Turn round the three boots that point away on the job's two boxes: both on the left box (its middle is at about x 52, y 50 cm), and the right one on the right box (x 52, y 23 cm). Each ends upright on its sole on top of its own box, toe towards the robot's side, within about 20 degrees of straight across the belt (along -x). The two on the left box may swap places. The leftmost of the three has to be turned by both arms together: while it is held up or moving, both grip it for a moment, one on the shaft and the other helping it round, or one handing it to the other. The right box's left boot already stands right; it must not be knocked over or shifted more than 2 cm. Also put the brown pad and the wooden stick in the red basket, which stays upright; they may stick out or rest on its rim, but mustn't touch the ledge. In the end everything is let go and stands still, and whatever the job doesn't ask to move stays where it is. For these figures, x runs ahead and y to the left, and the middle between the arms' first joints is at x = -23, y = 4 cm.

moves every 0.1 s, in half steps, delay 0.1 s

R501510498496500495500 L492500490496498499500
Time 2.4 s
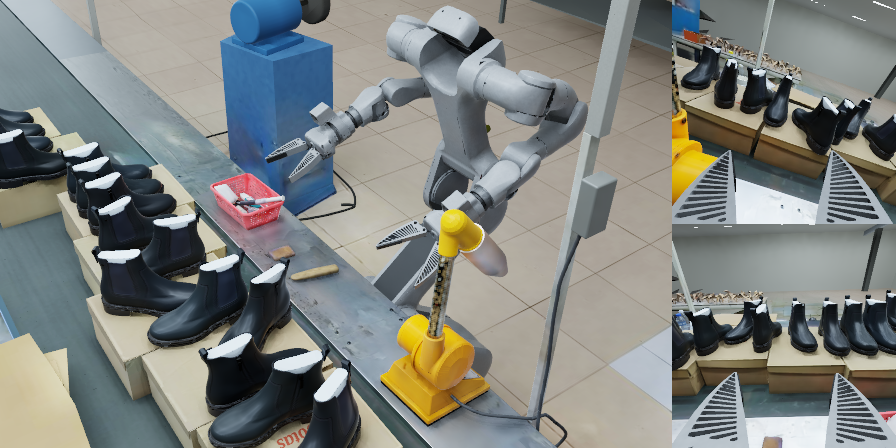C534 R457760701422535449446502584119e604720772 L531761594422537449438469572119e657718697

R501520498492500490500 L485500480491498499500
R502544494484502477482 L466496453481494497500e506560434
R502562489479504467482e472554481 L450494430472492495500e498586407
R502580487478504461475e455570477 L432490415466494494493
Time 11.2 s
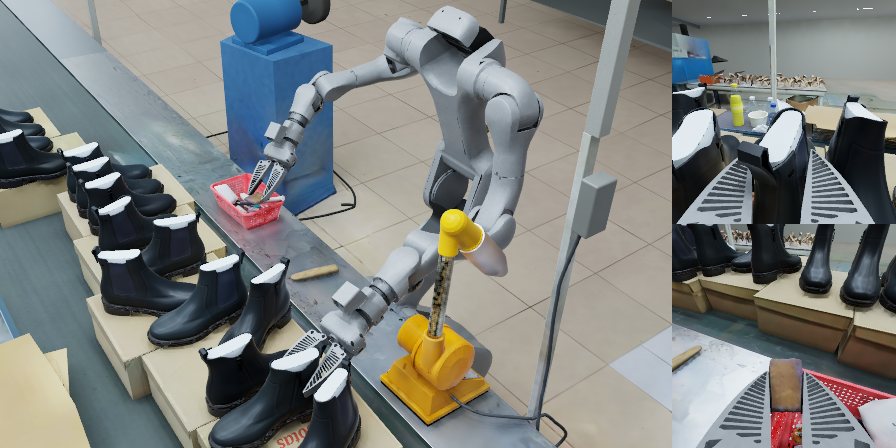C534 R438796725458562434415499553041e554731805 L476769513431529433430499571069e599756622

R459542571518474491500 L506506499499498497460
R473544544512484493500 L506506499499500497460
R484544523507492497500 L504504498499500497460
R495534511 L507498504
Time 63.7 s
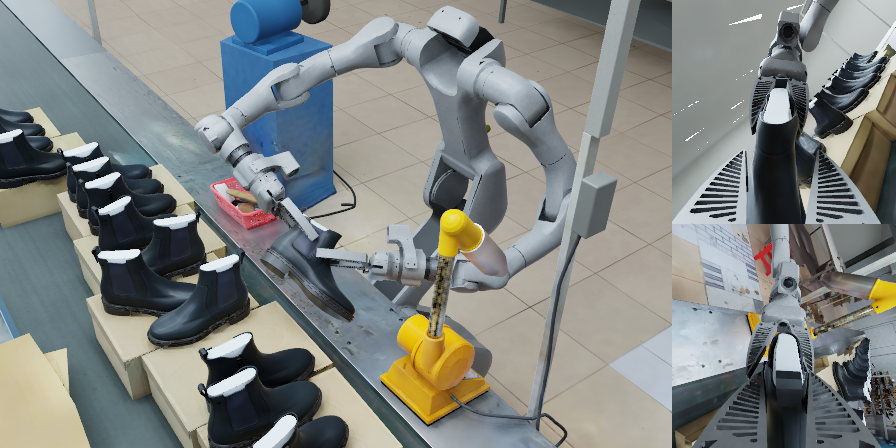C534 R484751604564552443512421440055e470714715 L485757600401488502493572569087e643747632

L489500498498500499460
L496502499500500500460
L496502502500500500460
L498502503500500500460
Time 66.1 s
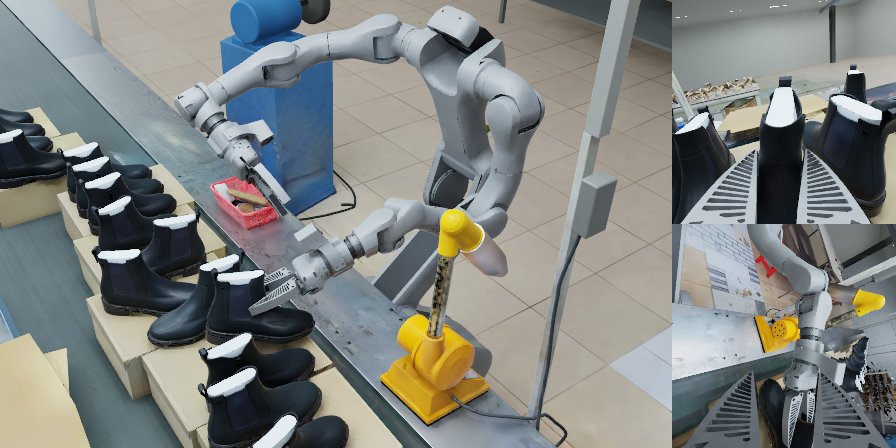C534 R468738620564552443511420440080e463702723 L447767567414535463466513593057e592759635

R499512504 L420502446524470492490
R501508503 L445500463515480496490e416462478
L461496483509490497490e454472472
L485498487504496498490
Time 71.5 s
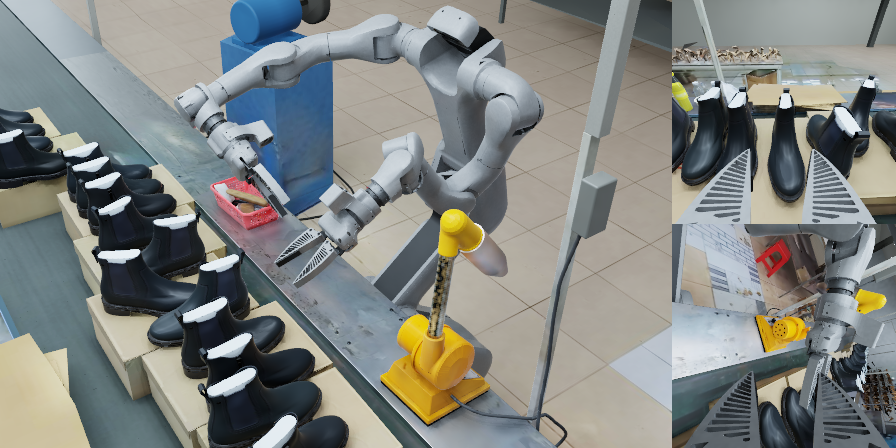C534 R468739621564552443511421440080e463702723 L470752577425549455449500586074e576757651

done
